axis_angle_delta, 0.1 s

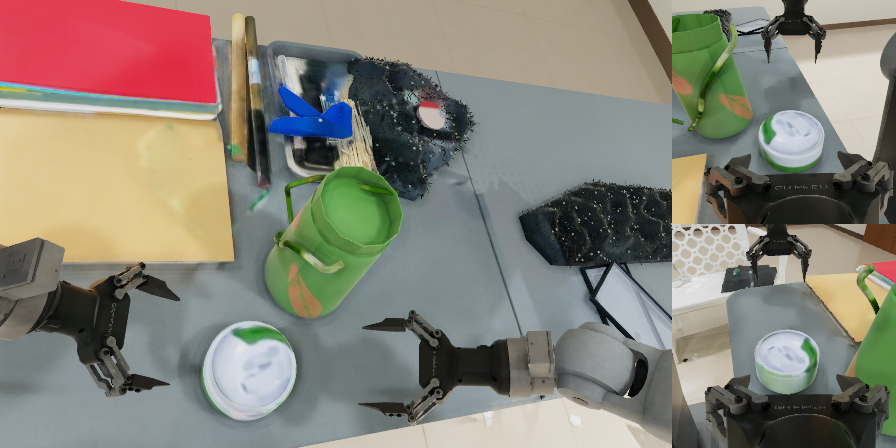R 257 -164 132, 23 79 -57, 96 -28 0, 101. L 311 77 136, -15 -81 -56, -98 19 0, 101. Camera 145 196 811, 39 -44 -81, -19 -90 40

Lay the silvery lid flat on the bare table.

right position: -0.2 -0.2 -0.1; rotation: -0.81 0.56 0.18 0.4; gripper: 10.2
left position: 0.0 0.1 -0.2; rotation: 0.73 0.27 0.63 0.6; gripper: 10.2
